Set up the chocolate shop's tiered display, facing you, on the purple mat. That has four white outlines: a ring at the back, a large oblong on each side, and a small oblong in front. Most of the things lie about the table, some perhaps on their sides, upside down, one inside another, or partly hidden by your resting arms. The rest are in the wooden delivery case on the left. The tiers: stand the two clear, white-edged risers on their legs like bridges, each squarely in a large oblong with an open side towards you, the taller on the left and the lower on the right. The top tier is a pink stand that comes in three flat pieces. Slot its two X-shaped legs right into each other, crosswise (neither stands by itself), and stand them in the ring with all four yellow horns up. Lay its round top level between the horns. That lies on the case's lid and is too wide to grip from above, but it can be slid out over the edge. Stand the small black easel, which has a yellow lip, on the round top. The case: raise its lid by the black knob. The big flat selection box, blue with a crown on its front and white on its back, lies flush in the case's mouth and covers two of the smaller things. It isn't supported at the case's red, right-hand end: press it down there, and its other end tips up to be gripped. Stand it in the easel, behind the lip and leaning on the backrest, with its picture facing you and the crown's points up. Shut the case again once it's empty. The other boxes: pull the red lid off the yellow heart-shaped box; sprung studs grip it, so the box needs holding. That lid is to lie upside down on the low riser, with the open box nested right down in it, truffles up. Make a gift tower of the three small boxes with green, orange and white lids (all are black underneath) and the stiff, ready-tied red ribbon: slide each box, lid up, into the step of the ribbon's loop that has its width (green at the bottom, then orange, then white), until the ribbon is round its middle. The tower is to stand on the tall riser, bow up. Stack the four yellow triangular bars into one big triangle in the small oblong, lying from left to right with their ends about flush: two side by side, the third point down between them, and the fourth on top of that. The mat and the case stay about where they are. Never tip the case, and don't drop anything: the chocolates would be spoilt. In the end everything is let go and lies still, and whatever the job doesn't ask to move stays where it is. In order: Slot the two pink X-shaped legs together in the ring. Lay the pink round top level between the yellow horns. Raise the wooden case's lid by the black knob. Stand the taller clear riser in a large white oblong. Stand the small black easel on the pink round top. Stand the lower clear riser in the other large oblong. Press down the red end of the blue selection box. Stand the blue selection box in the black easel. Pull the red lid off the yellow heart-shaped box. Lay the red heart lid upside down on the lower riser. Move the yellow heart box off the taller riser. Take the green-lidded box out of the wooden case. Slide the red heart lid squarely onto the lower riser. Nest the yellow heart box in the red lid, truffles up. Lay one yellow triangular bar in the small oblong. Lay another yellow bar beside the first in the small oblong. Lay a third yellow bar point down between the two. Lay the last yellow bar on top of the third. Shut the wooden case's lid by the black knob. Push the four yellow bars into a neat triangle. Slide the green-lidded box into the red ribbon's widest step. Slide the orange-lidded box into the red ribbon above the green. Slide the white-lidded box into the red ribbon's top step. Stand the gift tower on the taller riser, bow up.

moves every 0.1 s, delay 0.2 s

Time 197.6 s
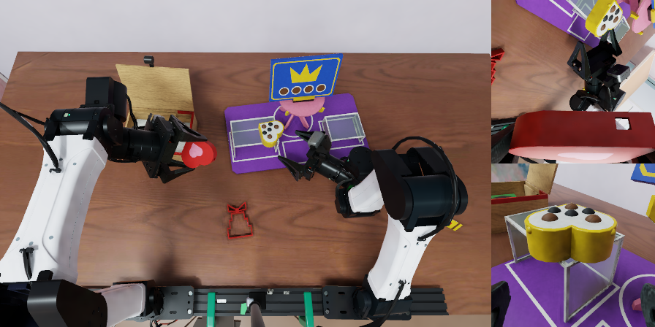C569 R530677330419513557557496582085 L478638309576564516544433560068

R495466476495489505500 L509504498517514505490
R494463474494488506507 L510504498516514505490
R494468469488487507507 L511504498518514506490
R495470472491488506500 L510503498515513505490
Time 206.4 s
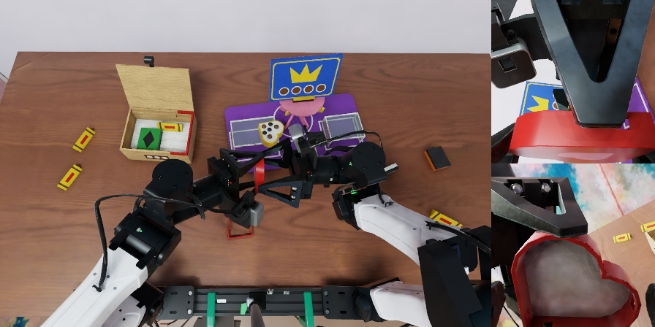C569 R507634297400498497497551586092 L508633298585526545501586448068

R499502501
hold
hold
hold
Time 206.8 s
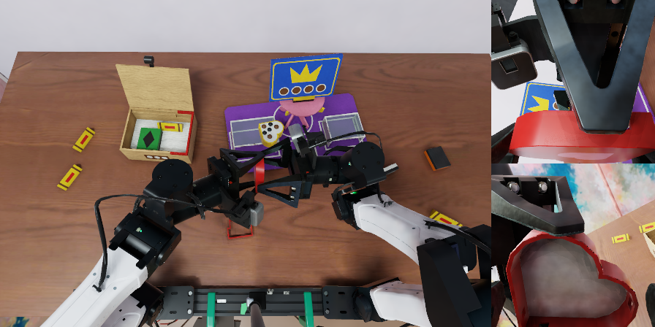C569 R507634297400498498497551586092 L508633298585526546501586448068

hold
R500500500500500500460
R500500500500500500460
R500500500500500500460
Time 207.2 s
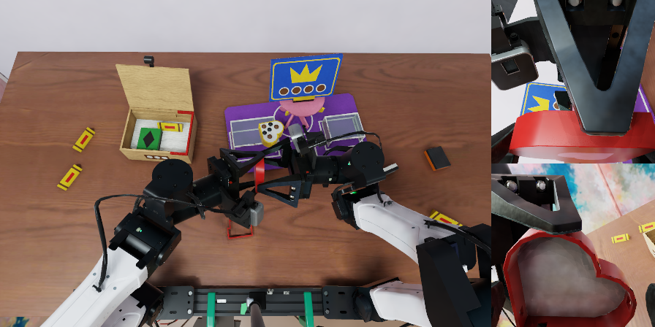C569 R507635297400498498497551586082 L508633298585526546501586448068

R500500500500501500460
R500500500500501500460
R500500500500501500460
hold
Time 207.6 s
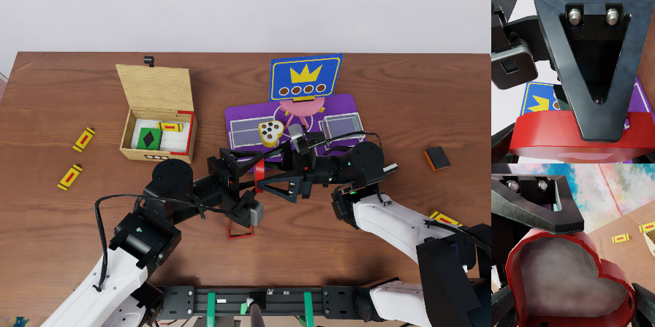C569 R507634297400498498497551586068 L508633298585526546501586448068

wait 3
L500500500500500500521
L500500500500501500521
L500500500500501500517
R501500498
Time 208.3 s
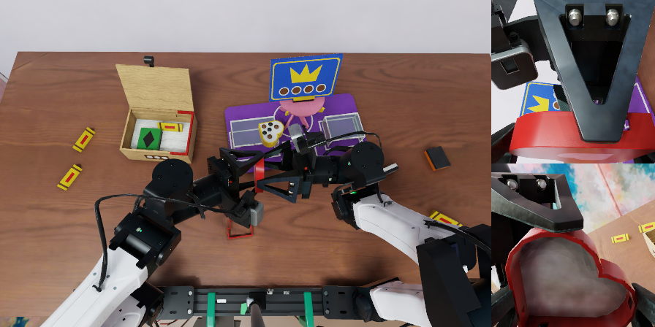C569 R507635298400498498498551586068 L508633298585526546501586448079

R502500497
R501500497 L499502501
R501500497 L499500500501499500500
R501500497 L499497499
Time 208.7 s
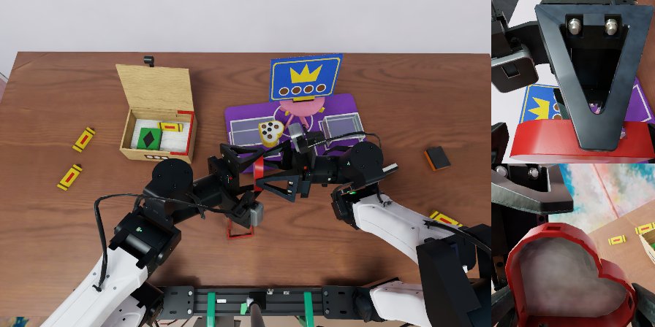C569 R507635298400498500499551586068 L509633298585526545501586448088

R501500497 L494497497
R501500497 L490496495
R501500498 L488496493
L487498494
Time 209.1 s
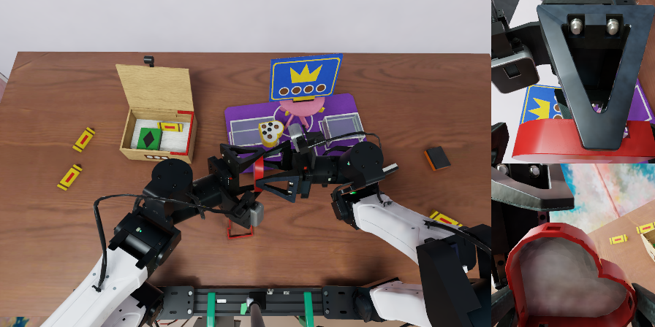C569 R507634298400498499498550586068 L509632297586526545501586449088

L483500493
L480501491
L475500487
L472500484500501502500
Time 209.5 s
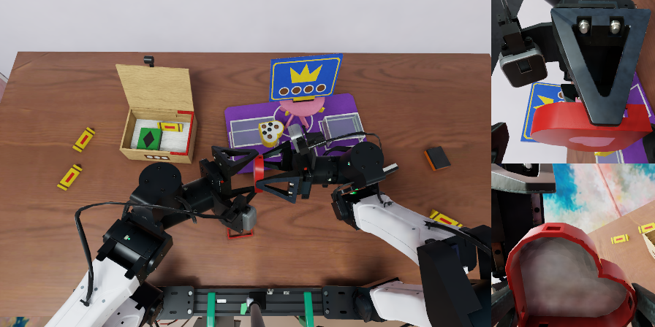C569 R507634297400498498497550586068 L505630295585525546502586449088

L479502486
L487501489501503501500
R508501507495505495490 L494503493501503501500
R516501513490510491490 L496504496
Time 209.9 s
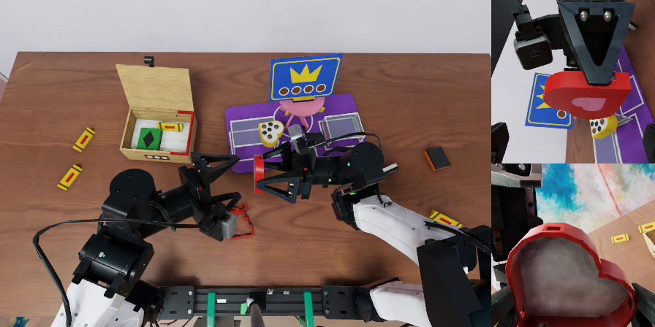C569 R507635297400498498497551586068 L497628292585526546503585448088

R522493520495513490490 L498504497
R523485527502515490490 L497504498
R523484530503515490490 L497504499
R523486530502515488490 L497504499
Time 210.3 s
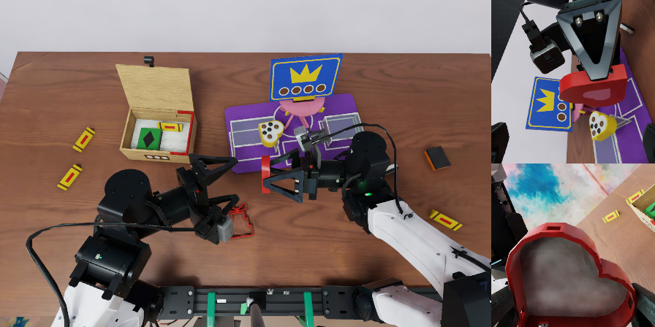C569 R512639298401511506512571570068 L496628291586525545502586449088

R523487531500515487490 L498503500
R523487532500515487490 L498503500
R524488532500515486490 L499504500
R525490531498515486490 L500503500
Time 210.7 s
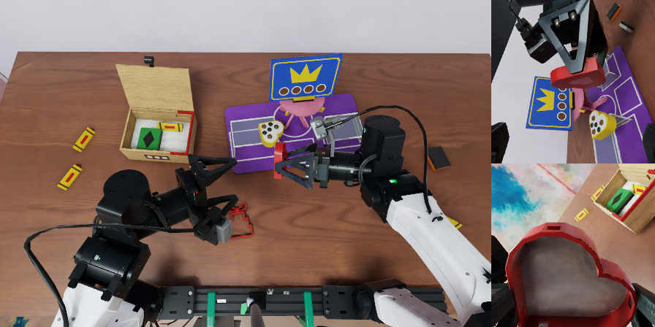C569 R520638305405526519532577556068 L496628291586525545501586449088

R526491531496515485490 L500503500
R526493531494515485490 L500503500
R526496532493515485490 L500503500
R527498532492515485490 L500503500
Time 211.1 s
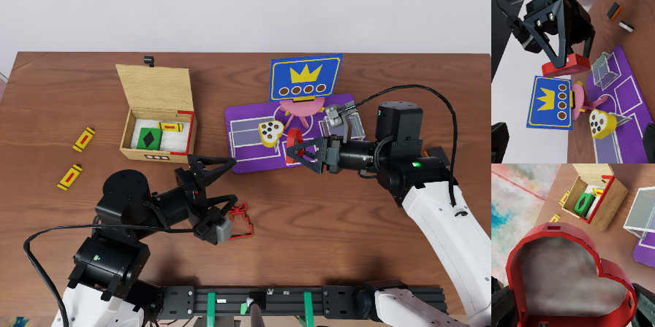C569 R527636311414542529550576541068 L496628291586525545501586449088

R528501531490516485490 L500503500
R529503531490516485490 L500503500
R529508530488517485490 L500503500
R530512530488517485490 L500503499
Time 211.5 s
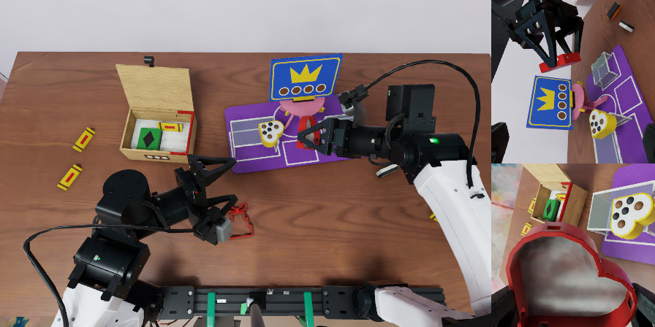C569 R535636318426558534566572522068 L496628291586525545501586449088

R531516529487517485490 L500503500
R531519529486518485490
R531520529486518485490
R532521528486518485490
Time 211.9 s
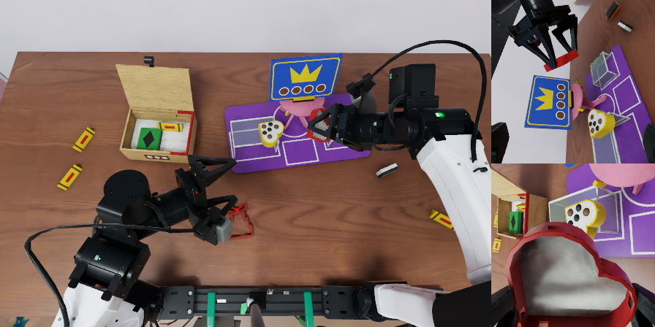C569 R543641325441573534578563500068 L496629291586526545501586449088

R533521527486518485490
R533521527486518485490
R532521526486518485490
R533522526486518485490
